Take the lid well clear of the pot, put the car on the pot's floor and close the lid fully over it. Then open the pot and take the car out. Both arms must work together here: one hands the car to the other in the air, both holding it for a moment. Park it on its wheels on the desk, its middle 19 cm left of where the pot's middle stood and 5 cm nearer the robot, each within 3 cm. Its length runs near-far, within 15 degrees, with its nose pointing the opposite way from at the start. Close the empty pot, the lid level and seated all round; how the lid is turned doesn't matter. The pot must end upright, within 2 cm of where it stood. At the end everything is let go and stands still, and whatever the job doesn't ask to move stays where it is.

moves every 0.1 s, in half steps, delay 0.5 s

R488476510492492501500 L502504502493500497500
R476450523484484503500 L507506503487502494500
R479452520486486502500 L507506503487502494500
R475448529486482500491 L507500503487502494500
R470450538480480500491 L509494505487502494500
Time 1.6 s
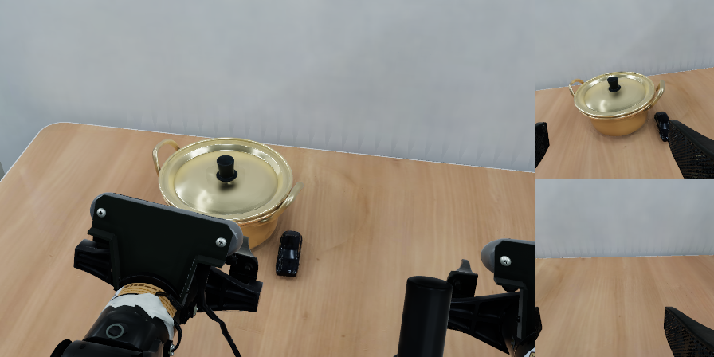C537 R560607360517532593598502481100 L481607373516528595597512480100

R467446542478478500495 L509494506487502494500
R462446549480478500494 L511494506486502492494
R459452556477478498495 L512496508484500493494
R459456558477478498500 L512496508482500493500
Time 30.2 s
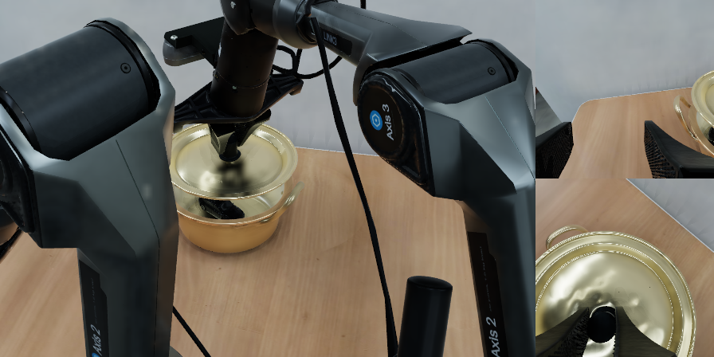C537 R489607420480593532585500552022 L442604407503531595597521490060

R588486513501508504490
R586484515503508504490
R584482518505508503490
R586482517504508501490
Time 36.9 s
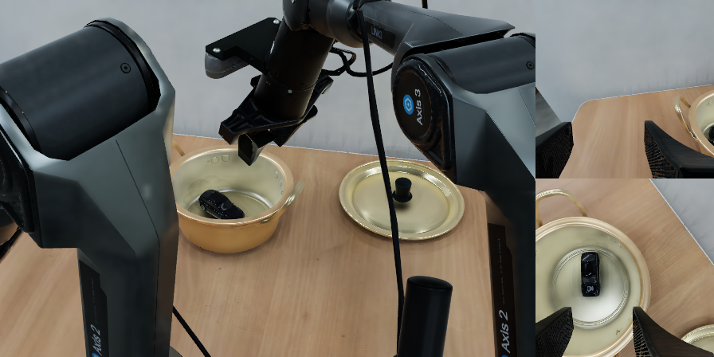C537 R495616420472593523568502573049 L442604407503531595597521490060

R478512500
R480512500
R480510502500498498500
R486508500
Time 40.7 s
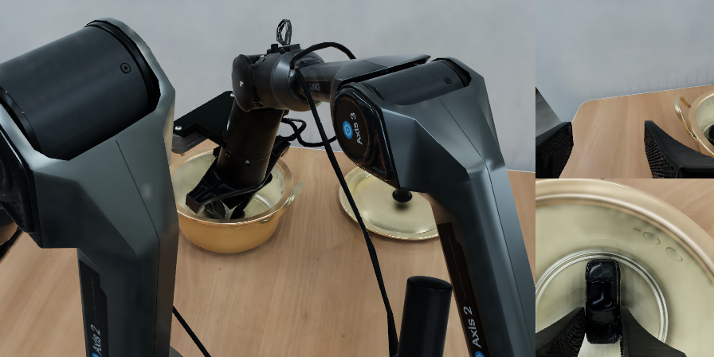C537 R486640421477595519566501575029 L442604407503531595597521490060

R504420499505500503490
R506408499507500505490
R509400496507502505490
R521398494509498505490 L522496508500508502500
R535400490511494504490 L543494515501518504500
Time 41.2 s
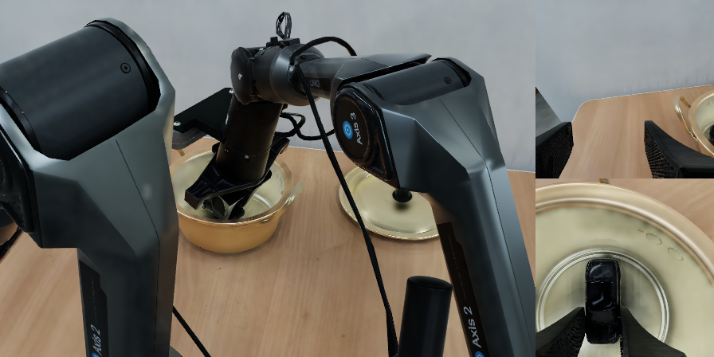C537 R486636420477596517565502576029 L442604407503531595597521490060

R539412489511492502490 L552492519501522504500
R550434485512484498490 L569488520501528506500
R561456477511478494490 L583488520501534508500
R561472477511476492490 L582488518501534506500
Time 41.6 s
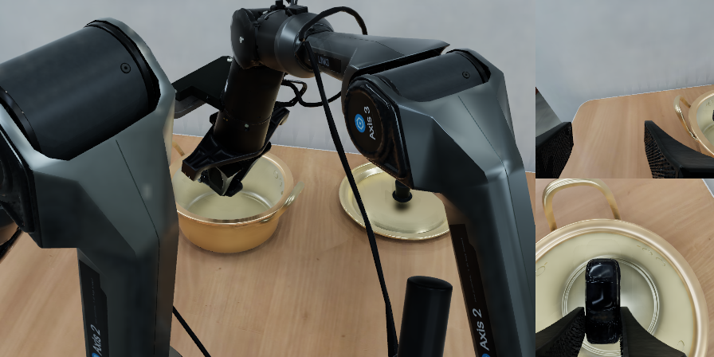C537 R487621419475595519564501577029 L443604407504531595597521489060

R565474478513474492490 L586484513501536508500
R567470478515472493490 L591484510503536508500
R562468481515474493490 L585484509503534508500
R564470483517474493490 L588482503503534508500
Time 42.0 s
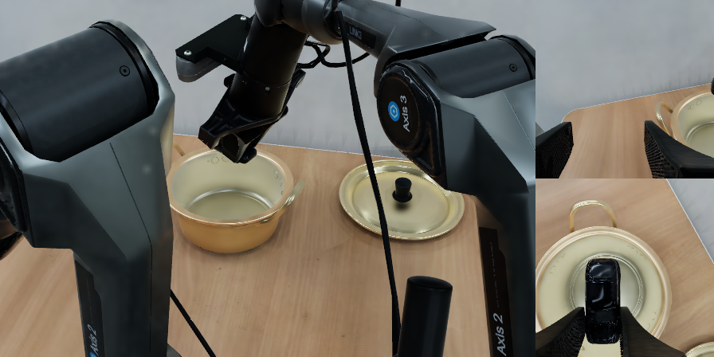C537 R493612417473594522557497582029 L451603410515531594595523477060

R568472482519474493490 L591482500503536508500
R566478482517476493490 L585484497503534508500
R570478482519476491490 L586484493505534507500
R573478479519474491490 L589482488505536507500
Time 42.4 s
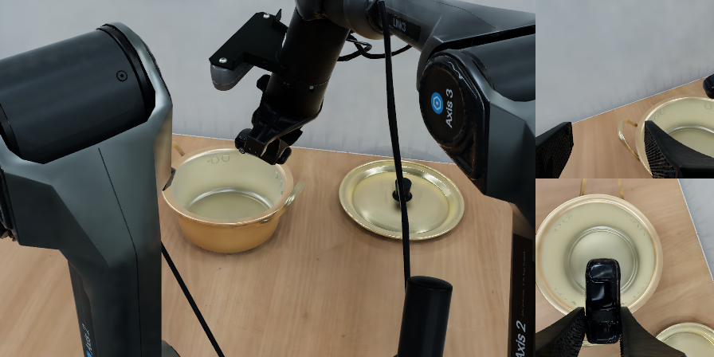C537 R504608412474594522541490591029 L466602413533532589587527458060

R568478480519476491490 L583482487505534507500
R571478479521478490490 L584482483505534507500
R575478477522476488490 L588484478505536507500
R569480480520478488490 L581484477503532508500
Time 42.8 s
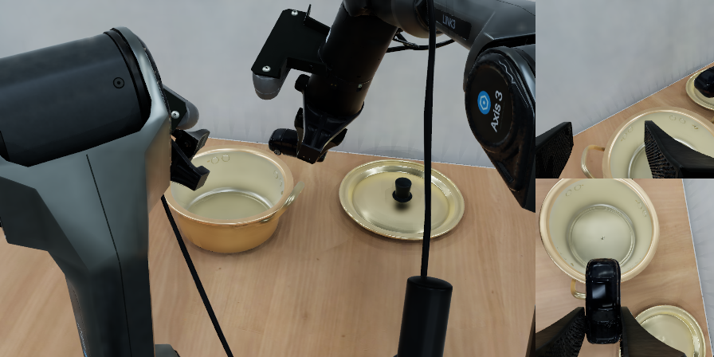C537 R515605408475593525526481595029 L479600413547532582577530444060

R573480477520478486490 L580484472505534507500
R577478476522480484490 L584486467505536507500
R571480477520482486490 L576486468505532507500
R566482480520484486490 L577486464505534507500
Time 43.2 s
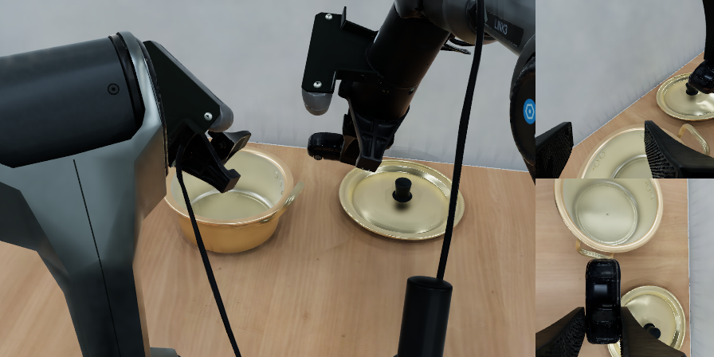C537 R526603403476592530511472595029 L493599412561533572564534431060

R564484481520484484490 L580486459505536507500
R556484482516488487490 L572486461505532507500
R535488490513494492490 L569488455505532507500
R516492497508498497490 L563488456505530507500
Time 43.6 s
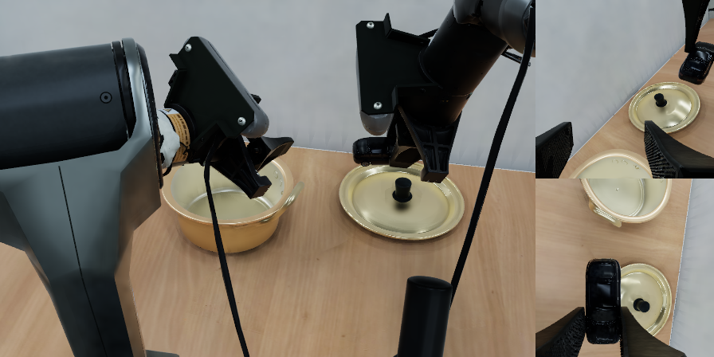C537 R538600399479591536497463593029 L505598408572534561549538421060

R506494499 L557488457505528505500
R504494499 L545490466505522505500
R506494501 L537490469505520503500
R506494499 L530490472503516504500
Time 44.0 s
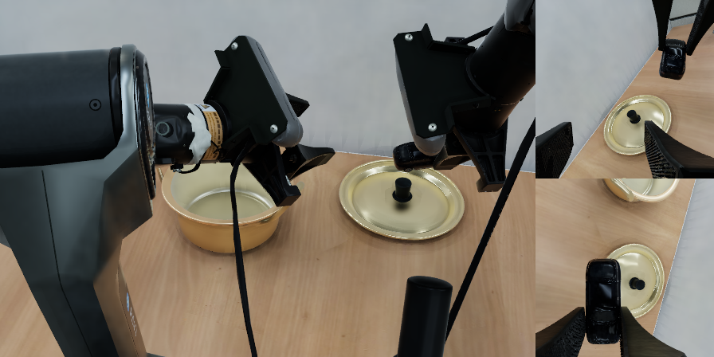C537 R545599396482590540487457589029 L517597402580535548533541415060

R504496499 L526490475503514504500
L522492478502512502500
L521492480502510502500
L519492480502510502500
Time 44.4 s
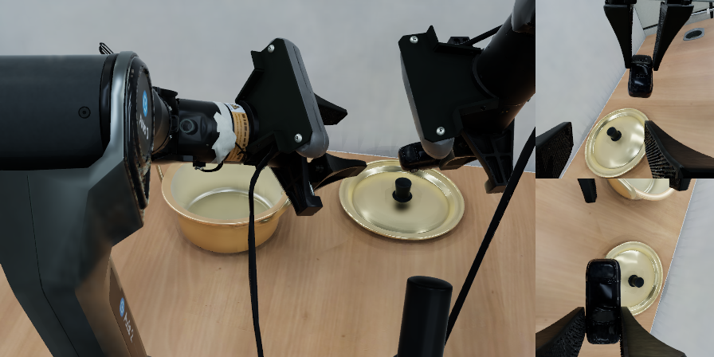C537 R546599396482590541486457589029 L523596398584537539522543412060

L519492480504510501500
L517490483504510501500
L514490485504508501500
L508492488504506501500
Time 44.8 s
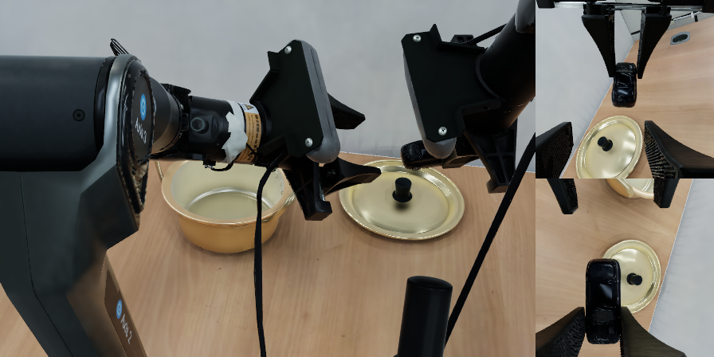C537 R546598396482589542487456589029 L527596395586537534516543411060

L505492491
L505492493
L505492493
L505492493
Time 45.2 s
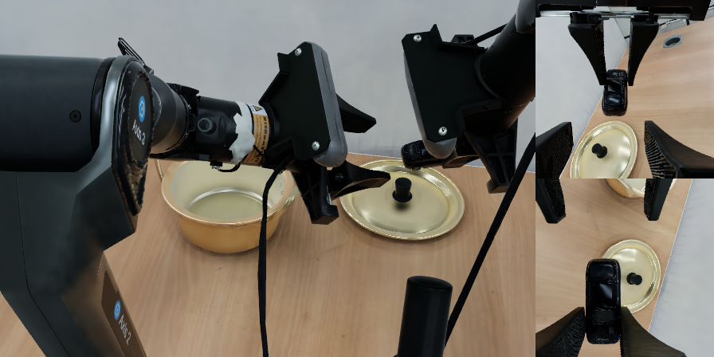C537 R546598396482589542487456589029 L529596393587537531513544411060

L503494493
L501496496
hold
hold
hold
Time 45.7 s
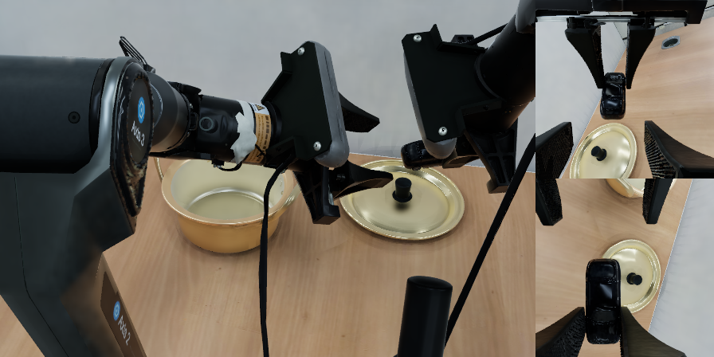C537 R546598396482589542487456589029 L529595392588537531512545412060

hold
L519506505
L532512511
L537516516
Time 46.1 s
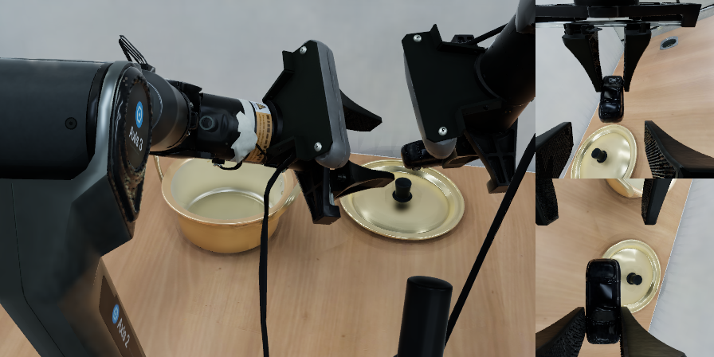C537 R546598396482589542487456589029 L529595392588537530511546412060

L530518523
L518516521498494502500
L514516520498494502492
L511516518498496502492
L513516518
L513516518
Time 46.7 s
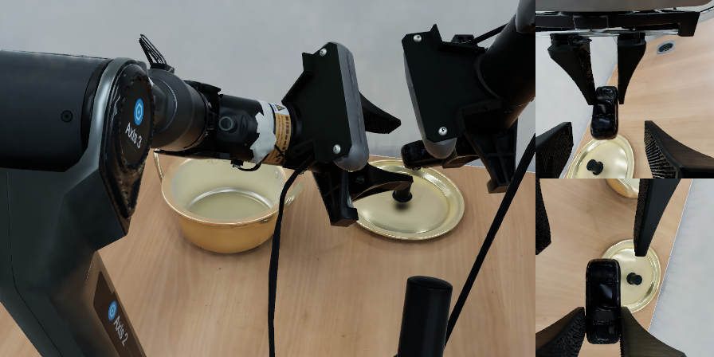C537 R546598396482589542487456589029 L536596392589537528509546412060

L513516516
L513518516
L507516515
L502514514
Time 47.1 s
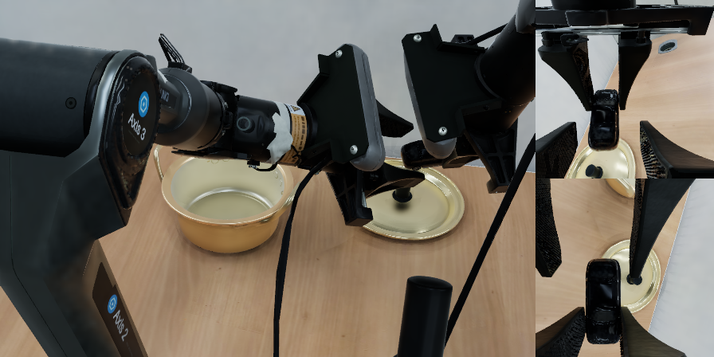C537 R546598396482589542487456589029 L538597393588537528509546411053

L498512513
L498510513498496502460
L498510513498496502460
L498510513498494500463
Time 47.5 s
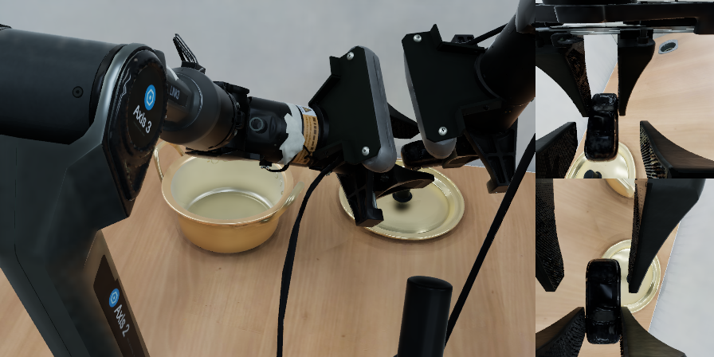C537 R546598396482589542487456589029 L541598394588537528509546411053

R500496502 L499512504498498500474
L496512503498498500474
L496512503496498503474
L496512501
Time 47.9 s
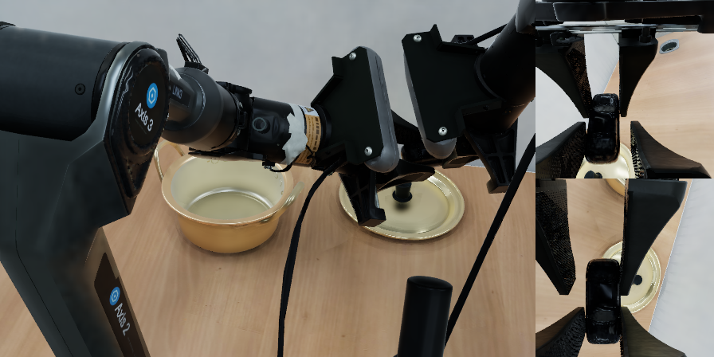C537 R546599396482589542487456589029 L541597395588537529510546412027

L496512501
L496512501
L496510501
L496510501
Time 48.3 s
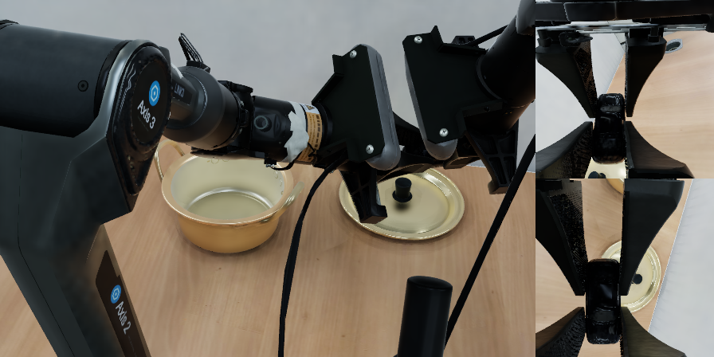C537 R546598396482589542487455589029 L541597395588536530510547412026

L496510501
L498508500
L498508500
R498498500500500500532 L498508500
R498498500500500500532 L498508500
R498498502500500500525 L498506500
R502504500500498498506 L503486495504504497490
R502508498 L505478495507504495490
R502508498 L505478495507504495490
R502508498 L506480497505504495490
R519492495498502500500 L473484499503496495490
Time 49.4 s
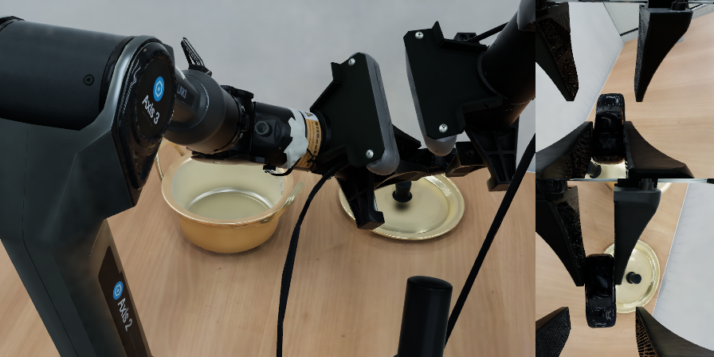C537 R546597397482589543489455589059 L540602396586541531511543411026

R539474491496506503500 L441488502502490498490
R539472493496508503500 L440496503500490500490
R524486508495516509500 L433508502496482501490
R508506521492524514500 L427512501492472499490
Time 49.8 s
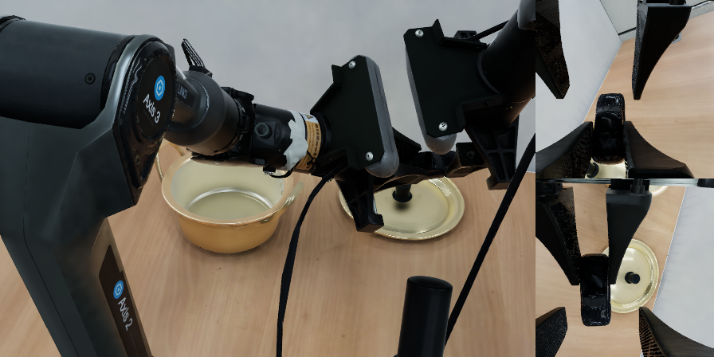C537 R546597396482589543489455589059 L540601395587540529510544411026

R500516524492526514500 L433512500492472499490
R499524531491530516500 L430512504492470499490
R496526537491534516500 L422514508492466499490
R498520537492530514500 L432514506492470499490
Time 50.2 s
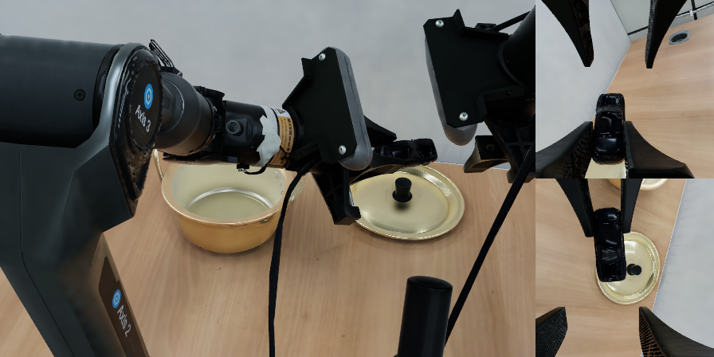C537 R551594396483589542492456590059 L531599396585538536517545412026

R499522539494532513500 L428516507492466499490
R499524541494534513500 L422518508492464499490
R500520535494528511500 L434516506492468499490
R500522536494530511500 L428516507492466499490
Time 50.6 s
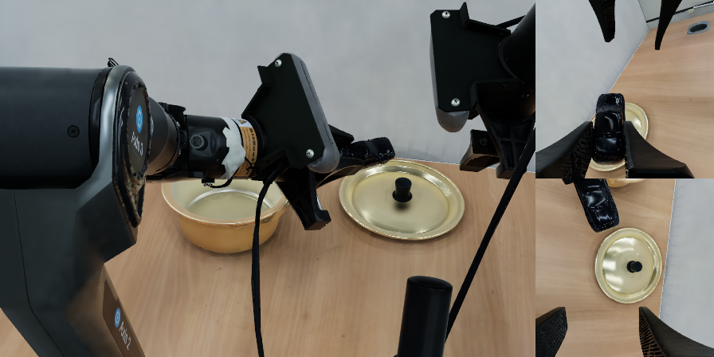C537 R551597399481590540510462592059 L519600397579538549532542415026

R501524540494534511500 L422516506492464499490
R500522536495530509500 L434516506492468499490
R500524536496532511500 L430518506491468497490
R501524538496534511500 L422518506491464497490
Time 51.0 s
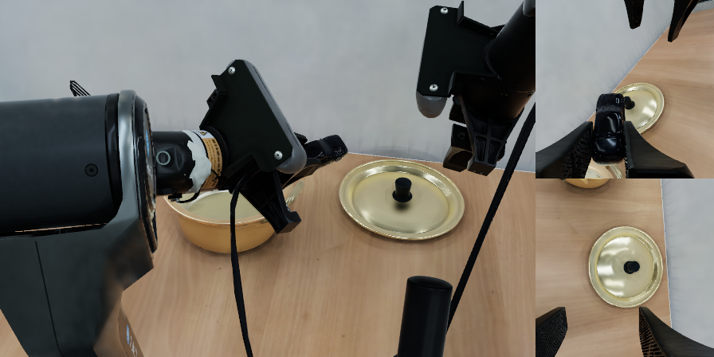C537 R550601404481590538528468590059 L507601398569539561548539421026

R500520536495528509500 L432516504491468497490
R500522536496530511500 L430516504491468497490
R500524536496532511500 L422518506491466495490
R502522534497530509500 L428518505491468497490
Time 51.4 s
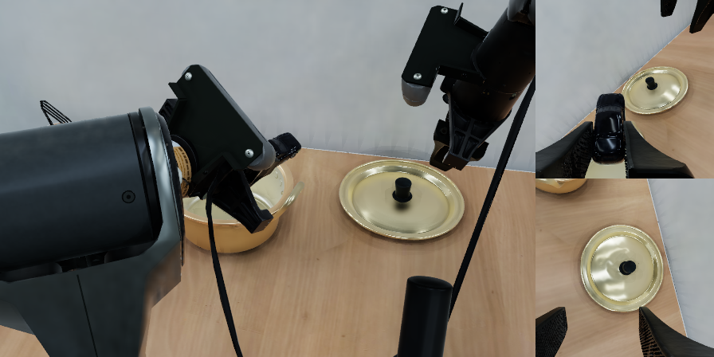C537 R549604409482591538544473586059 L497602399558540571562536430026

R502524534495530509500 L425518503489468496490
R502528532496532511500 L419520504489466494490
R501526530496530511500 L424520505489468494490
R501528530495530509500 L420528508486470492490
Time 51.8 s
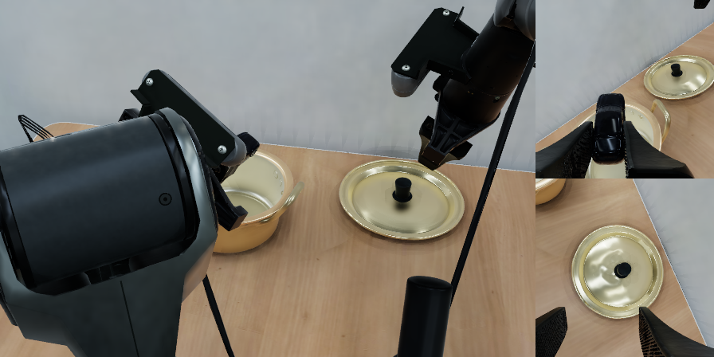C537 R549608413482591537560480578059 L484603401545541580574532441026

R499528531495530509500 L417534511484470489490
R501526530497530509500 L417532513486472488490
R501528530497530509500 L419540514483474487490
R501528530497530509500 L420548516481476483490
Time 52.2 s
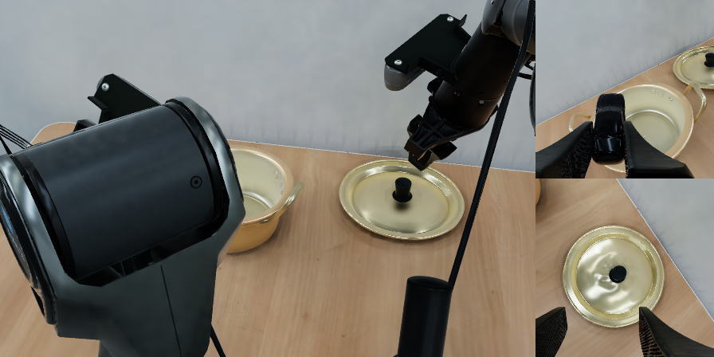C537 R549613417483592536573487567059 L472605401531543585584528455026

R501528530495530509500 L422552518481476483490
R503526528497528509500 L422554516481476483490
R503524526497526509500 L420556516481478483490
R503522526499524506500 L418556517483476483490
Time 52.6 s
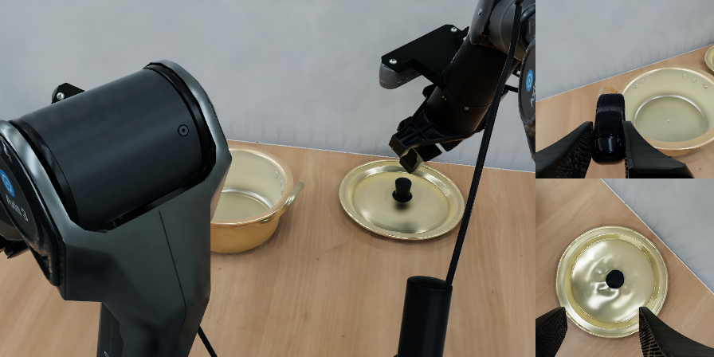C537 R548617420484592536583493555059 L460609403522547585592520465026

R502514520501516504500 L441540510488482488490
R503508516502510502500 L459552507490488492490
R504504511 L469562510493490495490
R504502509 L472566511493492497490
